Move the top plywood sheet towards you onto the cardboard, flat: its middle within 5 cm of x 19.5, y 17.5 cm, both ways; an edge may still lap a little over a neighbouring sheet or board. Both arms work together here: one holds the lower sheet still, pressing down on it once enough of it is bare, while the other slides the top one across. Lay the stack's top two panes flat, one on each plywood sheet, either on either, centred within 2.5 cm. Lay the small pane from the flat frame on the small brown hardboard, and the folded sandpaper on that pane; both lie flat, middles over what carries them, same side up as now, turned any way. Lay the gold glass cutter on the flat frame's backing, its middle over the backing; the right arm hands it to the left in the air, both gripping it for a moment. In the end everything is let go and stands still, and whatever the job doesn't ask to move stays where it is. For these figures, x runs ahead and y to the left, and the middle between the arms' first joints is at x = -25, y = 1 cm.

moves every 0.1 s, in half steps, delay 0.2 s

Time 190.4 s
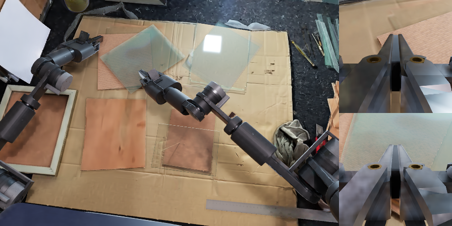C564 R473738401452553570582499557000e579687292 L433741441532557576592500461000e377704301

R500520498
R498512498
R494504499
R490502499500498500500
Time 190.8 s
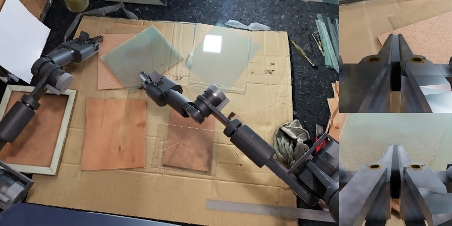C564 R473741401452552570583500556000e578689291 L433742441532557576592500461000e377704301

R486500498
R479500497500496500500
R471502494
R477500497
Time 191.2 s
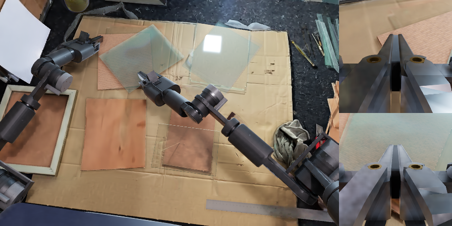C564 R471741401451552570582500557000e577688292 L433742441532557576592500461000e377704301

R475500495500496500500
R471500496
R471500498500496500500
R469500496
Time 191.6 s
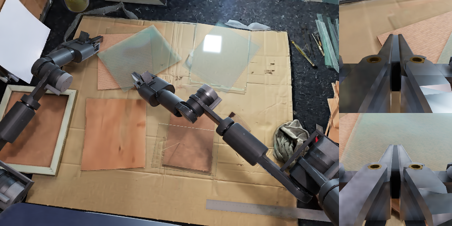C564 R466741401450552569581500559000e574687292 L433742441532557576592500461000e377704301

R484502498
R481500497
R479500497500498500500
R477502497498496500500e487488508
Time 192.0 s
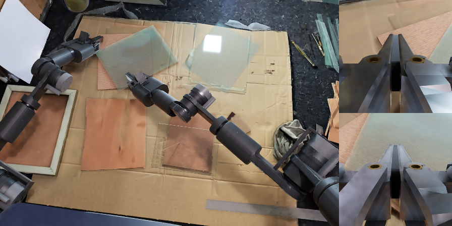C564 R461741400448552568580500561000e570685293 L433742441532557576592500461000e377704301

R480500499
R484500498
R500500500500500500500
R500500500
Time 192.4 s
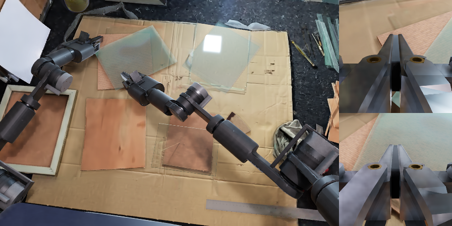C564 R457740400447552567578500562000e568684294 L433742441532557576592500461000e377704301

R500508500
R498504498
hold
hold
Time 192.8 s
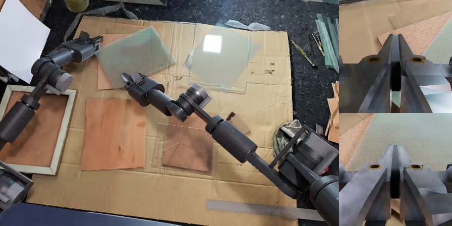C564 R457741400447552567579500562000e567684294 L433742441532557576592500461000e377704301

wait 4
R500488500
R500476500
R500482500
R500482502
R500474502
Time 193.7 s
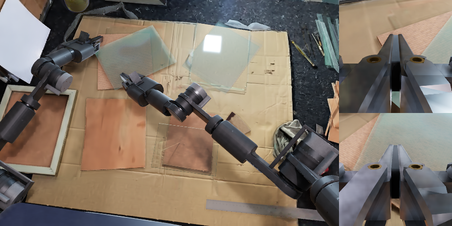C564 R456740399447552567578500562000e567684294 L433742441532557576592500461000e377704301

R500480502
R500480502
R500476500
R500482502
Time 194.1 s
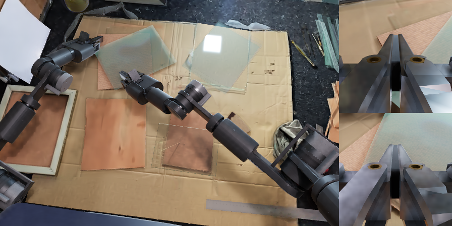C564 R456736399447552567578500562000e568684295 L433742441532557576592500461000e377704301

R500494502
hold
hold
hold
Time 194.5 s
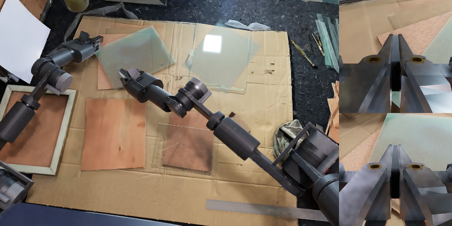C564 R456733399447552567578500562000e570684295 L433742441532557576592500461000e377704301

R539504521498506500500e516502500
R642516565494524501500e559518492
R768526611494542503500e608532477
R692516574496528503500e578522483
R740516570498534498500e591520473
R839500585502548498500e626522458
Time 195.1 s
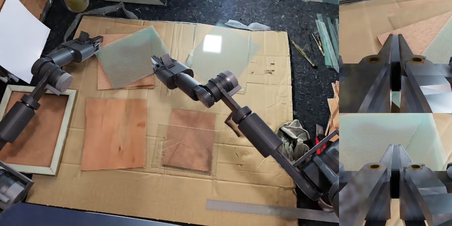C564 R489734414459553574588503547000e582687293 L433742441532557576592500461000e377704301

R737502552502532498500e587512470
R702496529501526496500e571506472
R675486522503522495500e561504473
R600494510501512496500e536502485
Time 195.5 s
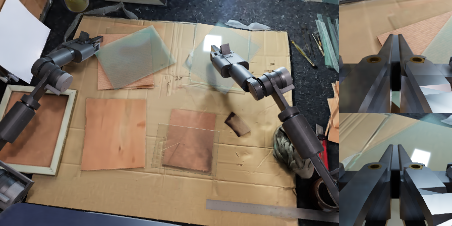C564 R536735426477553581597502526000e599690288 L433742441532557576592500461000e377704301

R522502499
hold
hold
hold
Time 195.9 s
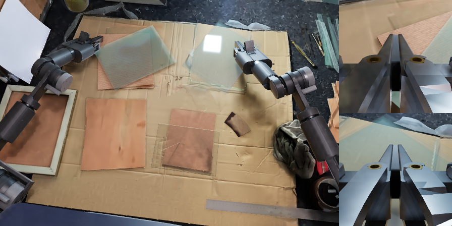C564 R557733429486553584599500516000e607690285 L433742441532557576592500461000e377704301

L500488500
L500476500
L500474502
L512484496500500500514
L523492491500502500511
L529494490502502500510
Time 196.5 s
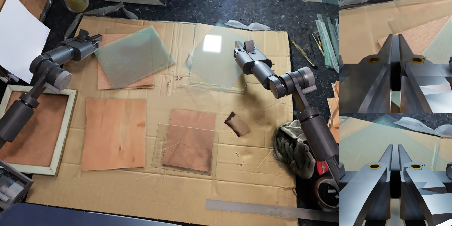C564 R557733429486553584599500516000e607690285 L433739441531557576592501462000e377704301

L523496491
L525502489500502498512
L525502489498502498512
L525500489500502500509
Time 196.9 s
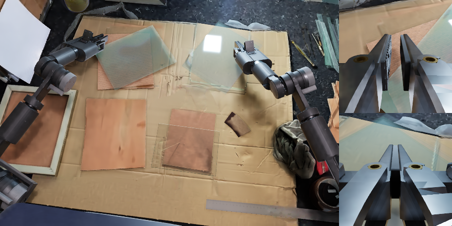C564 R557733429486553584599500516000e607690285 L438737439532556576592501461011e380705300

L527500488
L517502492
L517500494498502500514
L523500491500502500514
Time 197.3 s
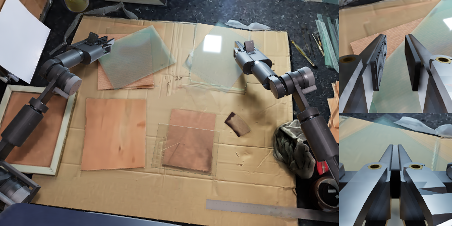C564 R557733429486553584599500516000e607690285 L443738437533557576591501460020e382706299

L527500488500502498510
L529502488
L515500494
L517500492500502500513
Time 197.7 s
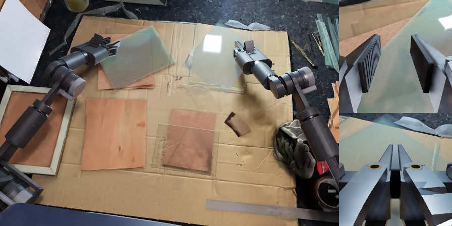C564 R557733429486553584599500516000e607690285 L447738435534557575591500458032e384706298

L523500491500502500513
L527502488500502500510
L527502488
L517500494
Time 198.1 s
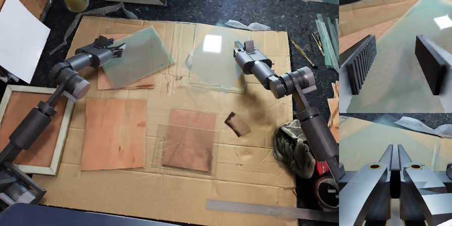C564 R557733429486553584599500516000e607690285 L451738433535557574590500457043e386707298

L508506497
L500516500
L500520500
L500520500
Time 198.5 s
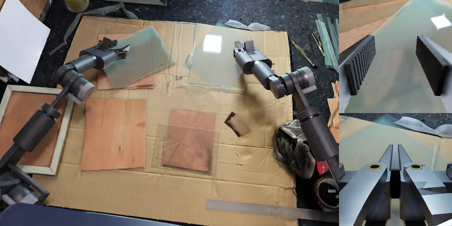C564 R557733429486553584599500516000e607690285 L454739432535557574590500457044e388708297

L498512498e488500500
L494504497e484500500
L487504496
L487502494
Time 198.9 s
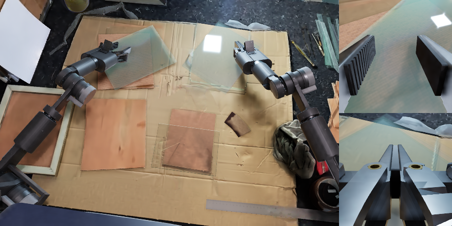C564 R557733429486553584599500516000e607690285 L455741432536556574590500457044e388708296

L485502492
L483502490
L483502490
L483502492
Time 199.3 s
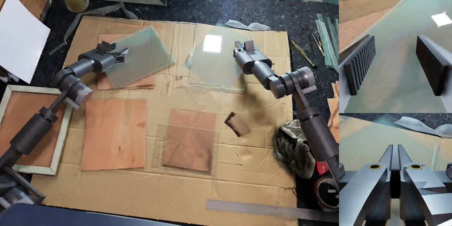C564 R557733429486553584599500516000e607690285 L452741430536556574590500457044e385708295

L485502494
L487502496
L489502495
L489500495
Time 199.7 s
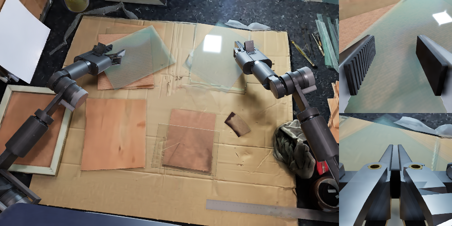C564 R557733429486553584599500516000e607690285 L450741429536556574590500457044e383709294

L489500495
L489502495
L491502495
L494500497
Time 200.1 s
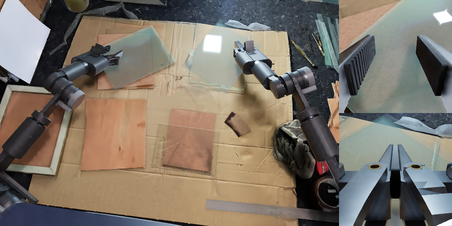C564 R557733429486553584599500516000e607690285 L448741428536556574590500457044e381709293

L494500497
L494502497
L494502497
L494500499
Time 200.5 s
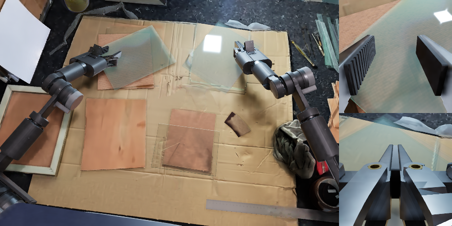C564 R557733429486553584599500516000e607690285 L446741427536556574590500457044e380710292

L496500499
L495502497
L494500497
L494500499
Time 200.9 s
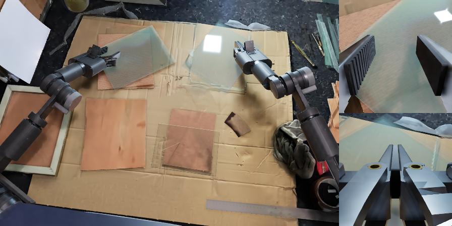C564 R557733429486553584599500516000e607690285 L446741427536556574590500457044e379710292

L494500499
L496500499
L496500499
L495500497
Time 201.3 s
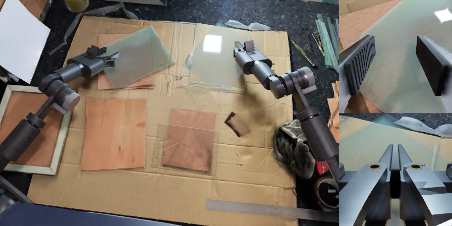C564 R557733429486553584599500516000e607690285 L445741426536557574590500457044e378710291

L496502499
hold
hold
hold
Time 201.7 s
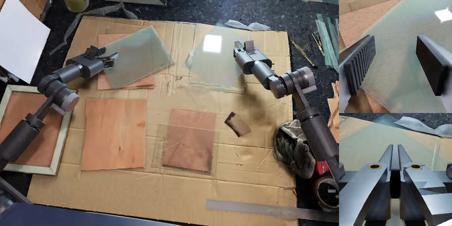C564 R557733429486553584599500516000e607690285 L444742426536556574590500457044e377710290

hold
L498504498
L496508499
L491508495
L487506492
L484506490
L483506490
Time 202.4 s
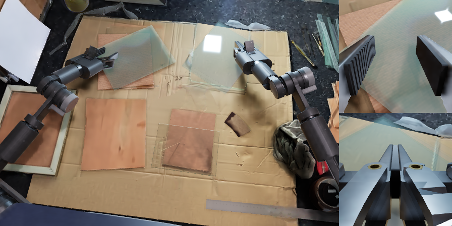C564 R557733429486553584599500516000e607690285 L443742425536556575590500456044e376710290

L484506490496500503500
L484506490
L487502494
L489504493
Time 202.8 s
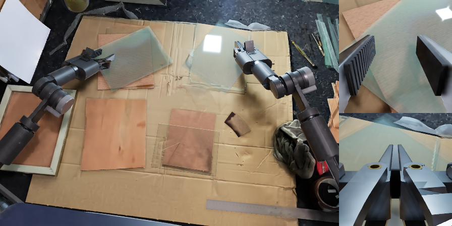C564 R557733429486553584599500516000e607690285 L440742424536557574590500456044e374710289

L489506493
L489506493
L491504493496500501500
L491504495
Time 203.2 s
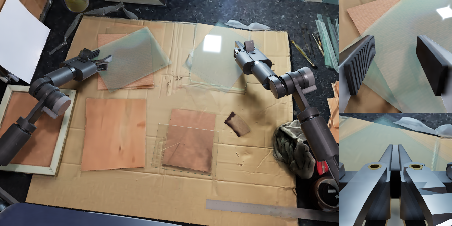C564 R557733429486553584599500516000e607690285 L439742423536557574590500456044e372710288

L492502497
L493504495
L493504495
L494504497
